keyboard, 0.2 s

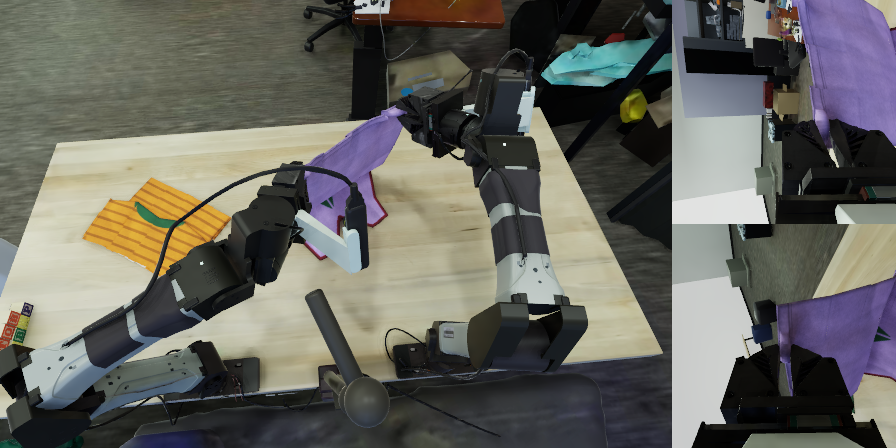R 120 516 539, -54 39 75, 20 92 -34, 11. L -64 514 385, 23 24 94, 8 96 -26, 12. Camera 851, -1 87 48, 100 1 0

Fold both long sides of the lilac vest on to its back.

R> d10 f10 s6 q1 x11 L> d14 f10 s9 i1 e4 l1 x12
